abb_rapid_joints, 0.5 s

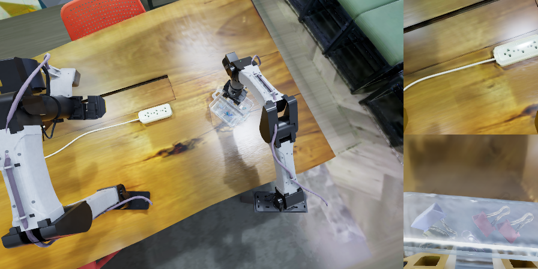R joints 21 143 123 -72 -1 57, 442 -134 17, -2 1 -100, -58 -81 1, 26. L joints 14 77 98 -85 7 12, 270 356 312, 47 -1 -88, 1 -100 1, 94. Camera 14 -1 855, 30 1 -95, 1 -100 0
T_ROB_R: MoveAbsJ [21.2,142.6,122.9,-71.7,-0.5,56.9], vmax, fine, tool0;
T_ROB_R: g_MoveTo 25.5;
T_ROB_L: MoveAbsJ [13.5,76.6,98.1,-84.7,7.1,11.6], vmax, fine, tool0;
T_ROB_L: g_MoveTo 93.8;

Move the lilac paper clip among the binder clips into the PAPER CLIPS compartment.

T_ROB_R: MoveAbsJ [21.5,143.4,122.1,-71.4,0.5,57.5], vmax, fine, tool0;
T_ROB_R: g_MoveTo 24.5;
T_ROB_L: g_MoveTo 94.0;
